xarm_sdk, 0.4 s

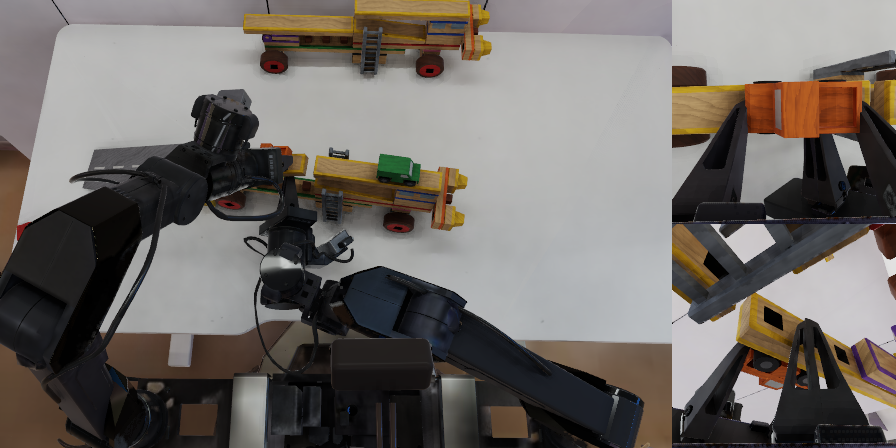R 352 104 120, 100 -1 -1, 0 49 -87, 0. L 367 132 159, 50 -35 -79, -14 -93 33, 62. Camera -1 33 954, 32 0 -95, 0 -100 0
right.set_servo_cartesian([352.5, 104.1, 119.9, -90.4, 29.4, -90.5])
right.set_gripper_position(0)
left.set_servo_cartesian([367.1, 131.6, 159.1, 157.5, -31.2, 3.6])
left.set_gripper_position(544)

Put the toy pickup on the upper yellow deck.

right.set_servo_cartesian([352.5, 104.1, 119.8, -90.4, 29.4, -90.5])
left.set_servo_cartesian([365.5, 117.9, 162.5, 157.7, -30.9, 3.5])
left.set_gripper_position(183)
